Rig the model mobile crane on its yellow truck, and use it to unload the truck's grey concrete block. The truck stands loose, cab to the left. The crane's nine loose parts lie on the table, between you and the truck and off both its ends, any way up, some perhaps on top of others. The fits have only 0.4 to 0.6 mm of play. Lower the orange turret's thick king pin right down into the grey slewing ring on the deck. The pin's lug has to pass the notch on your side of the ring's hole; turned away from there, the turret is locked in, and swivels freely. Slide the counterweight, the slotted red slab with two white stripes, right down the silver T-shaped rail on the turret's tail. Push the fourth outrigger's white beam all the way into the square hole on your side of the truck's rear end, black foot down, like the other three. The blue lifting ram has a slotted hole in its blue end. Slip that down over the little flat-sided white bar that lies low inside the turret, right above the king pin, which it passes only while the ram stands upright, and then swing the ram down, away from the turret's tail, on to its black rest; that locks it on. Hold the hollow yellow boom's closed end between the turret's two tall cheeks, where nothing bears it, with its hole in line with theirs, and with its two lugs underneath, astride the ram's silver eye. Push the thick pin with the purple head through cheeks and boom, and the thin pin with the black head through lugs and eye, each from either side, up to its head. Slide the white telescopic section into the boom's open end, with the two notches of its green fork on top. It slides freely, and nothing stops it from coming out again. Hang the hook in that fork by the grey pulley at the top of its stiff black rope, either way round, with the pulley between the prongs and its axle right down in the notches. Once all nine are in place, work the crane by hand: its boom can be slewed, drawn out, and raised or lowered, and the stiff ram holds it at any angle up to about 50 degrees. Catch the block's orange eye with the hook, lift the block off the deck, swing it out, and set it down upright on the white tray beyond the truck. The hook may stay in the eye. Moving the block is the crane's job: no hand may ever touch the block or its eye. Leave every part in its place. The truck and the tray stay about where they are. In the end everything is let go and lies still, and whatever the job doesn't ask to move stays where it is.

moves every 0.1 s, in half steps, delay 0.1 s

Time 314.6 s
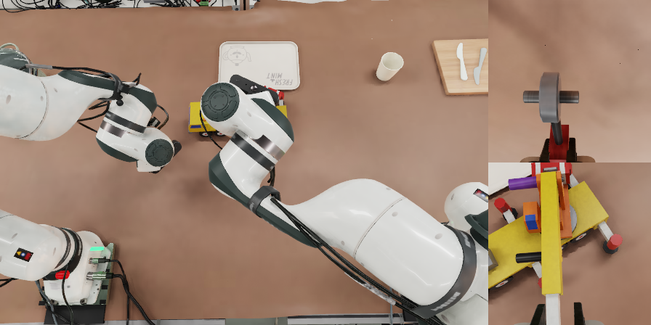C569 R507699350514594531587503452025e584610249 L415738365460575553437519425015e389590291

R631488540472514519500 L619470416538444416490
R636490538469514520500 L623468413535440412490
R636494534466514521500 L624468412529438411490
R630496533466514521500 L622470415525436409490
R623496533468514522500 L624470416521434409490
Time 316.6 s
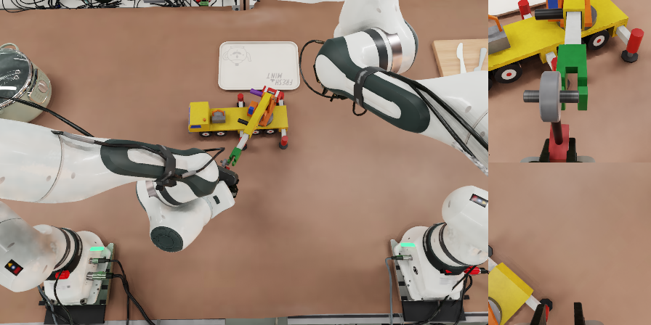C569 R559693370500600500573500432025e606592264 L487726324528573563591501459015e396589278

R498496504 L527510510499500493490
R503498504 L527508510499500493490
R505498503 L523510508501500494490
R508500502 L516512504
R508500502 L509510500
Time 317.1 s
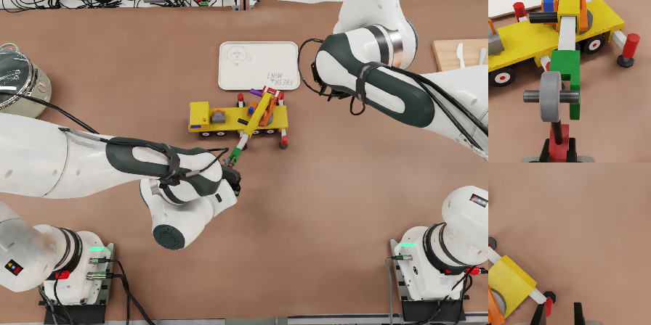C569 R558693370498600499573501432025e607592266 L490727326530572563591499459015e397589280

R507500504 L505506498
R507500504 L501498498
R505500503 L500492500
R505500503 L498490499
R504500502 L497492501
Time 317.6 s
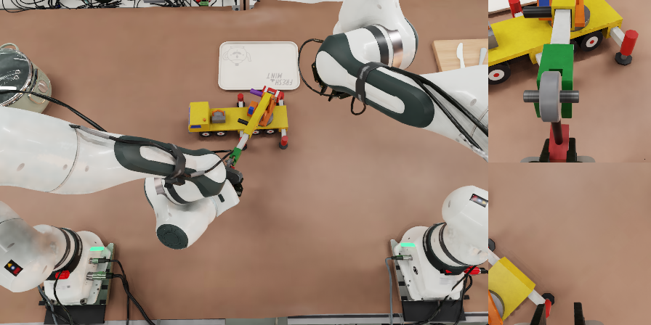C569 R559693370499600499573500432025e607592266 L491729325530572563591498459015e399590283

L496492500
L495492502
L495492502
L495492502
L495492502
L496494500
L494496499
L492500498
L493502496
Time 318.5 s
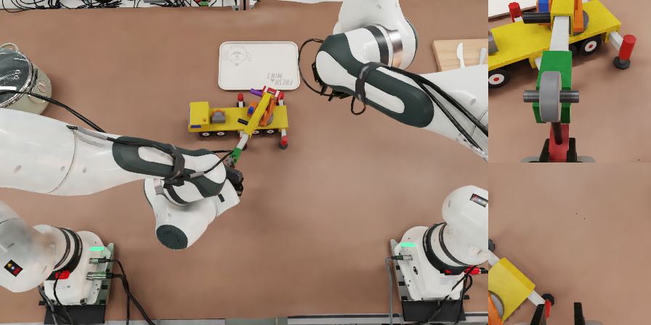C569 R559693370499600499573500432025e607592266 L491727326530571563591498459015e398590282

L495502497
hold
hold
hold
hold
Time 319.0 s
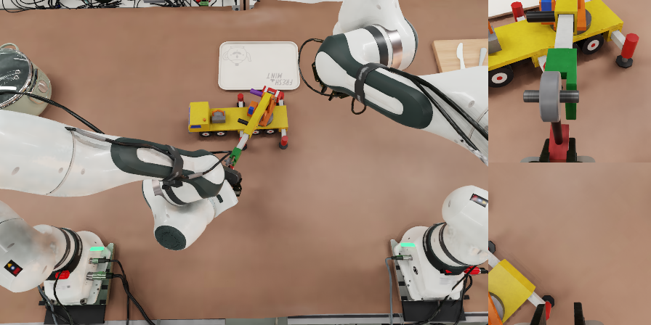C569 R559693371500600500573500432025e607592265 L490727326530571564591499459015e398590281

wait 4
L506502506
L509502514
L511504517
L513504523
L516506525
L517508527
L519510524
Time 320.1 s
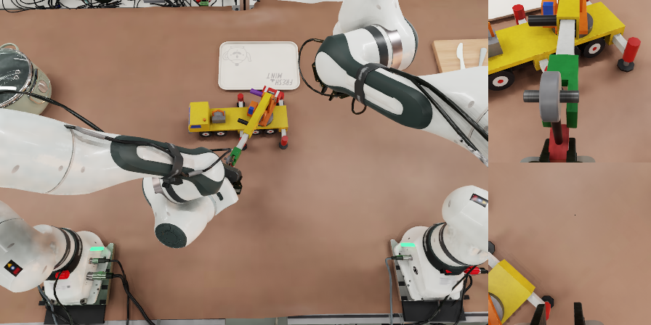C569 R559693371500600500573500432025e607592265 L491727328530571564591498459015e398590282

L517512520
L515516515
L512518511
L513518509
L513518509
L513518509
L511518508
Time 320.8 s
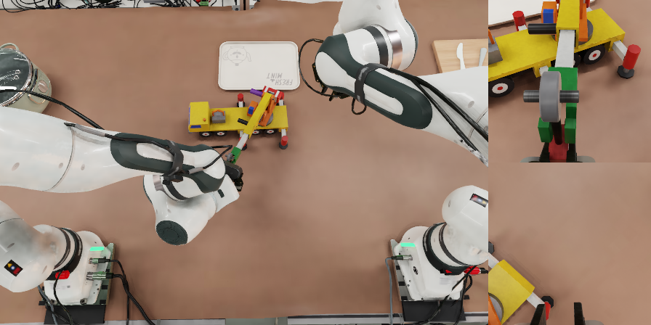C569 R559693370500600500573500432025e607592265 L491726329530570565591498459015e399590283

L509518505
L505514503
L504506500
hold
L500494500
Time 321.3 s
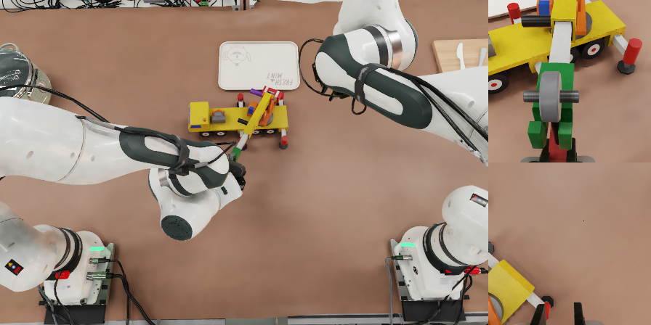C569 R559693370500600500573500432025e607592265 L493729330530572563591498459015e400591286

L498492499
L496492498
L496492498
L496492498
L496492498
L496492498
L496492498
L499498497502500496490
L499502497503500495490
L500512496503500495490
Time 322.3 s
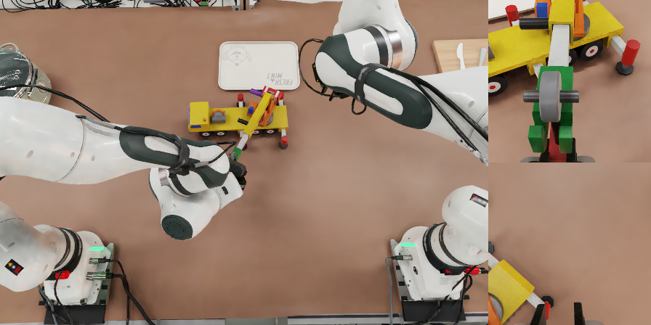C569 R559693370500600500573500432025e607592265 L493729330531571563591498458015e400591286

L497520494501498494490
L497526494501498494490
L497530494500496496490
L497530496499494497490
L498534495499494497490
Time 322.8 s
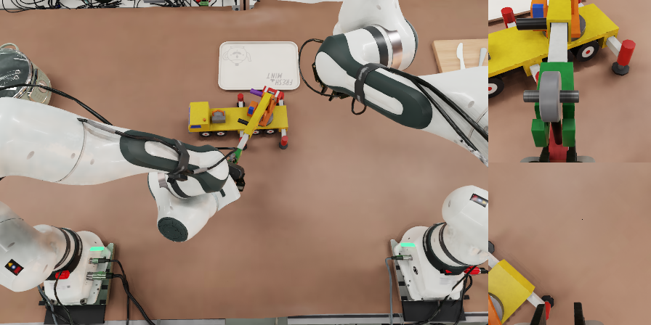C569 R559693370500600500573500432025e607592265 L493730330533570563590497456015e401592286

L500538496499494497490
L500538496497496496490
L500538496497496496490
L501532498497494496490
L502526501499494497490
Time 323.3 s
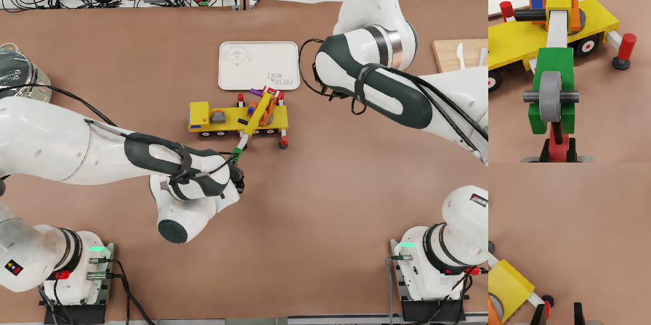C569 R559693370500600500573500432025e607592265 L493732329533570563590497456015e402592288

L503522499499494497490
L503522499499494497490
L504522497499494497490
L504522497
L505516498
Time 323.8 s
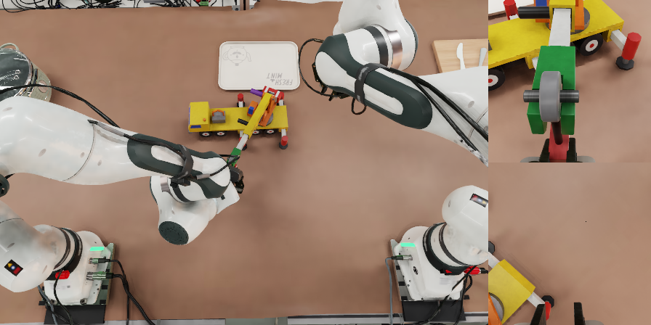C569 R559693371500600500573500432025e607592265 L492733329532569565591497458015e403593289

L504512497
L503506499
L504498502
L503494504
L503494504
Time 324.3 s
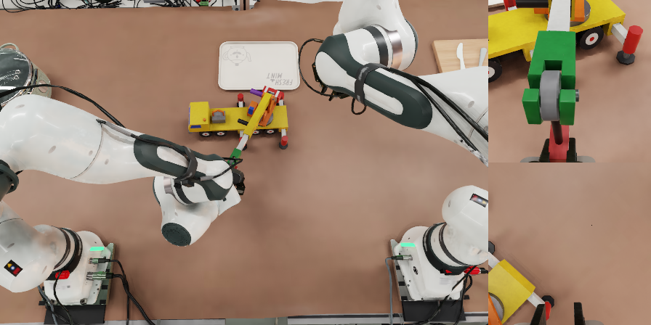C569 R559693371500600500573500432025e607592265 L493736329532570564591496459015e405594290

L500494504
L498496504
L498496504
L498496504
L496496503
L496498503
L496498503
L500500500
L501502498
L501502498500500500514
L501502498500500500512
L501502498498500499512
